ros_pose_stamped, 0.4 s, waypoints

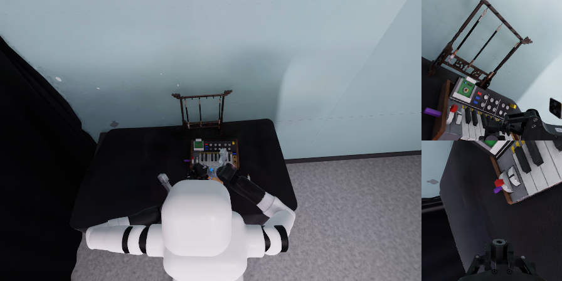R 422 61 147, 43 63 -65, -36 -54 -76, 24. L 404 74 141, 90 -41 -13, -24 -74 63, 24. Camera -148 -30 1257, 57 1 -82, -1 -100 -1
right_pose: {position: {x: 0.4217, y: 0.0608, z: 0.1475}, orientation: {x: -0.868, y: 0.265, z: -0.124, w: 0.402}}
right_gripper: {position: 0.0237}
left_pose: {position: {x: 0.4036, y: 0.0743, z: 0.1412}, orientation: {x: 0.746, y: 0.099, z: 0.559, w: 0.349}}
left_gripper: {position: 0.0236}

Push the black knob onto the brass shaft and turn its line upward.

right_pose: {position: {x: 0.4202, y: 0.0621, z: 0.1481}, orientation: {x: -0.869, y: 0.263, z: -0.119, w: 0.402}}
right_gripper: {position: 0.0361}
left_pose: {position: {x: 0.4071, y: 0.0760, z: 0.1420}, orientation: {x: 0.745, y: 0.102, z: 0.561, w: 0.346}}
left_gripper: {position: 0.0000}
